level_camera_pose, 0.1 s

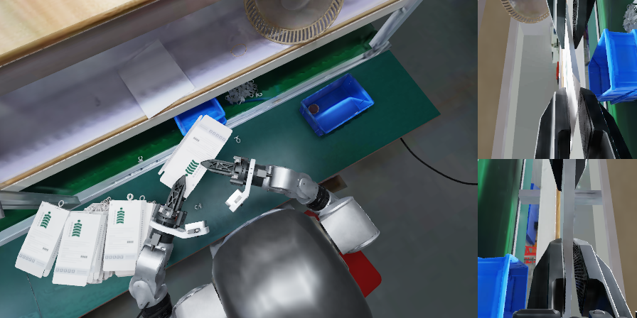R -74 491 99, -98 1 21, -1 -100 1, 7. L -118 491 62, 31 1 95, 0 100 -1, 6. Camera 717, 0 97 22, 100 0 0
R482623275402501521499400501007 L470623266531501595500600499006

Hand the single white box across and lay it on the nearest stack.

R481623275402502521499400501032 L471623266532501595500600499000
